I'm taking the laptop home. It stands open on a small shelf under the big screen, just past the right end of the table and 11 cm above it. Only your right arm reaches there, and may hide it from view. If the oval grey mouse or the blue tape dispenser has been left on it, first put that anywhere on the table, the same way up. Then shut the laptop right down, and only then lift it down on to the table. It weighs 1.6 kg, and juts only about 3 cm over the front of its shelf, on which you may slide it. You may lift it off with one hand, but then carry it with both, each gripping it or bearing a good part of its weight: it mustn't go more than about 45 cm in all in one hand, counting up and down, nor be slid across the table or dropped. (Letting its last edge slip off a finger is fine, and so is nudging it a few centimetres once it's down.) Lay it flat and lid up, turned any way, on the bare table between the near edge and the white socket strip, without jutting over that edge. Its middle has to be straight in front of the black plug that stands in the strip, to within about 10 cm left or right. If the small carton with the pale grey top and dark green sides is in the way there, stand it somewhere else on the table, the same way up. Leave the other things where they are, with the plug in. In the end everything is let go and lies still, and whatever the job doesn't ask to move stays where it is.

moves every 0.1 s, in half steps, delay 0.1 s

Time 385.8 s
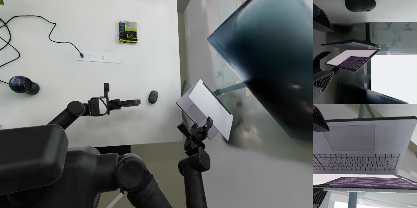C575 R623702250557555560539417539095e556611152 L528708273599500513500400500077e401688215

R476610481511500489489 Le477498525
R487594494525502479491 Le472496531
R492568503536502468476e472636513 L501508496
R497540510545502461480e459642521
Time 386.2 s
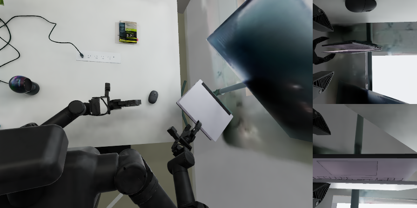C575 R620719246564539567527408528083e556628155 L528709273599500512500400499077e398687219

R497518508545502461469
R499506508541502463477 Le476496527
R499504506529502476480 Le474494531
R499506506518502486489 L499504496
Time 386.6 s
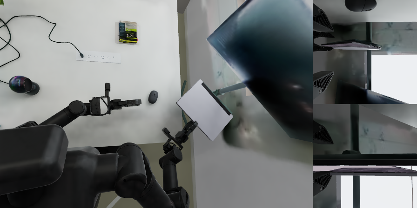C575 R620720247569498572500400498051e549651160 L528709273599500512500400500077e397687221

R499502504509500493494
R499504504
hold
hold
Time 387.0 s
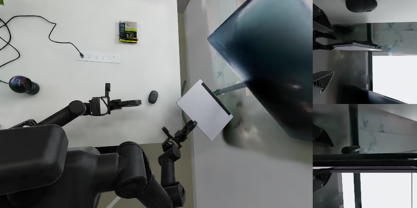C575 R621720247569491571495400492043e548656164 L528709273599500512500400500077e396687223

hold
hold
hold
hold
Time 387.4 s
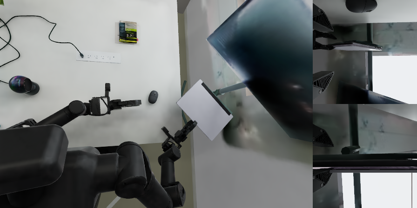C575 R621721248569491571495400492043e548656164 L528709273599500512500400500077e396687223

R496490498500500500469
R495480495500500500469
R499486494500502500465
R501496494498502500480
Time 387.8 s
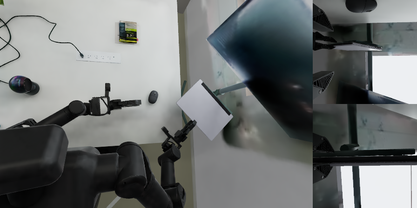C575 R620718248569490572495400491019e548655163 L528709273599500512500400500077e395687223

R496500487500500500483
R488500482500500500483
R474502466500500500483
R459504456
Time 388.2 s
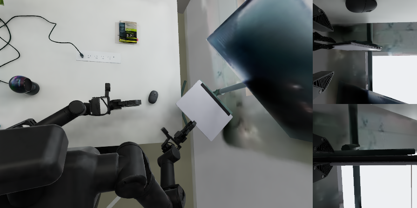C575 R618719246569491571495400492018e547654161 L528709273599500512500400500077e395687223

R458504454
R461504459
R474502470
R482500480
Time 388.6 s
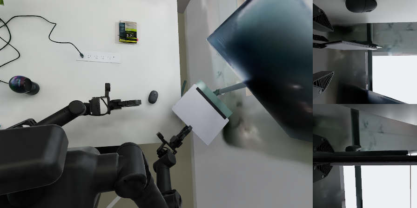C575 R611720238569491571495400492018e543653157 L528709273599500512500400500077e395687223

R491498491500500500523
R493496495500500500523
R505496505500500500520
R519498512500502500508
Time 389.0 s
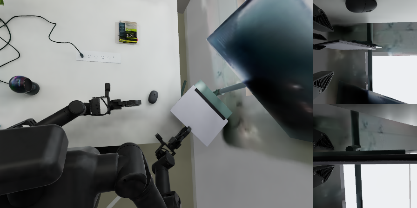C575 R609719237569491572495400492035e542652156 L528709273599500512500400500077e395687223

R534496531
R544494546
R538492537
R527494526
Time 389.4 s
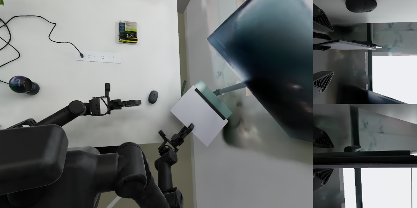C575 R615719243570491571496400492039e545654159 L528709273599500512500400500077e395687223

R515498510500500498461
R507496505500500498461
R502496500500500500471
R502498500500500500484
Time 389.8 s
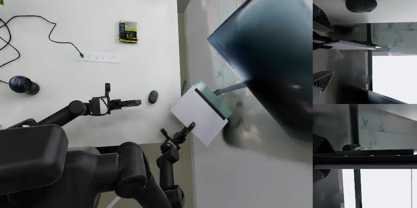C575 R618719245570490571495400492018e546654161 L528709273599500512500400500077e395687223

R502492500500500500483
R502486500500500500483
R502470500
R502454500
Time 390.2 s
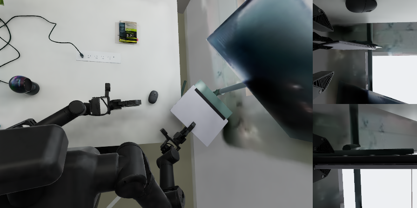C575 R618718245570492571496400493018e546653160 L528709273599500512500400500077e395687223

R502450500
R506450503505500495490
R509456507505500493490
R509464509507500493490
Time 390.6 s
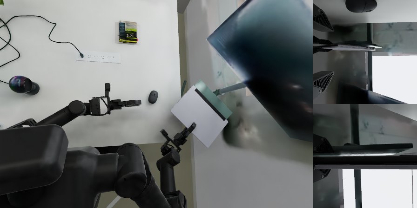C575 R617714244570495571498400495018e546649157 L528709273599500512500400500077e395687223

R507470509507500495490
R507470509507500493490
R507470509507498493490
R507470509507498493490
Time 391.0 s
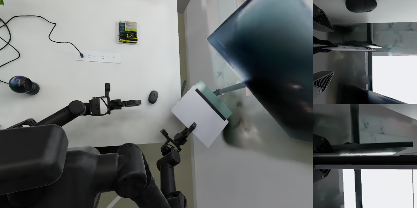C575 R617714244570494571498400494018e546648156 L528709273599500512500400500077e395687223

R505476507505500495490
R503486504
R499492504
R500496502
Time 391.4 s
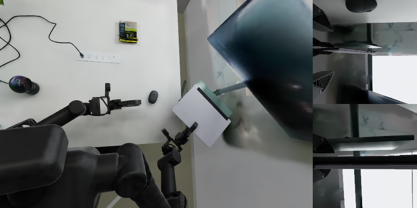C575 R618711245570492571496400493018e547648156 L528709273599500512500400500077e395687223

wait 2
R494498503500498500490
R485498506500494500490
R466498514498488500490
R449502520496484501490
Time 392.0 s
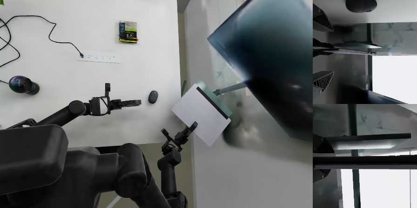C575 R616710246568491573495400492018e547648156 L528709273599500512500400500077e395687223

R428504529496478501490
R417504532496476501490
R409502535496474503490
R409502535496472503490
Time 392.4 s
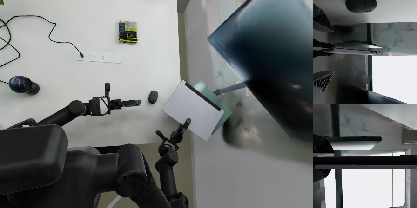C575 R600709253554493584497400493018e549644155 L528709273599500512500400500077e395687223

R411504535494472503490
R409506537494474503490
R408506539494474503490
R408506539496472503490
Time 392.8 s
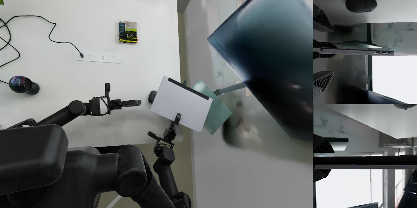C575 R584708260539495592498400496018e551641156 L528709273599500512500400500077e395687223

R413504537496474503490
R417504536494476503490
R430504529494480503490
R443504523496484503490
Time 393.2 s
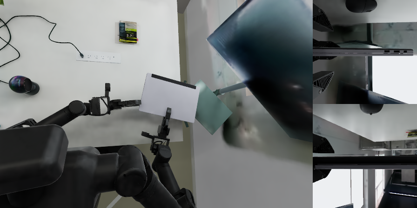C575 R568708268521498598499400498018e555639158 L528709273599500512500400500077e395687223

R462506515498490502490
R473506509498492502490
R485504506
R492504503
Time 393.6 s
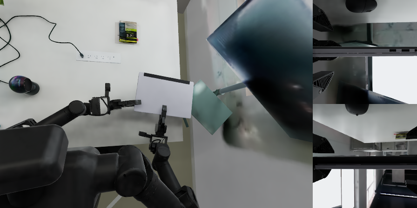C575 R562708271514499599499400499018e557639160 L528709273599500512500400500077e395687223

R494504499
R494506499
R494506499
R494504499
R496504499
hold
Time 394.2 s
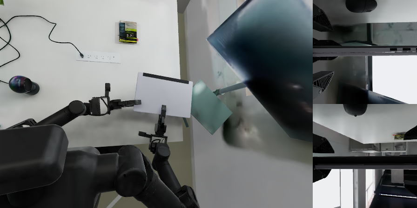C575 R561708271514500599499400500018e557639160 L528709273599500512500400500077e395687223

hold
hold
hold
L500500500500500500460
L498500500500500500460
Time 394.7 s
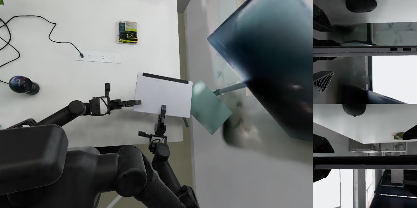C575 R561709271514500599500400500018e557639160 L528709273599500512500400500073e395687223

L498500500500500500460
L500500500500500500460e488496517
L502500500500500500462e487494521
L502502496502502500474
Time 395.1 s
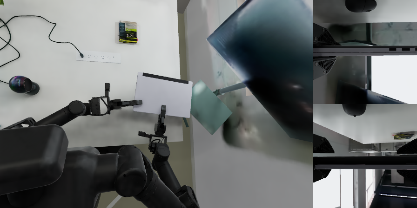C575 R561709271514500599500400500018e557639160 L528709273599500513500400500022e394686224

R490500501 L491500495498498500483
R478500499498496500490 L479500493496496499483
R449502502494490499490 L451502488494490497483e445502477
R427502501492486497490 L430504483494486497490e426500462
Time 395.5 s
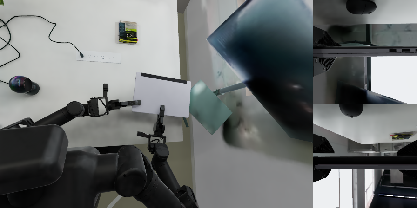C575 R557709271512500599500400500018e557639160 L525709273599500515500400501018e390686222

R404506498492482499490 L406508476492484499490
R392508496490480499490 L395508472488482498490
R385506499488478498490 L391506472488480496490
R387504500490480499490 L390504474488478496490
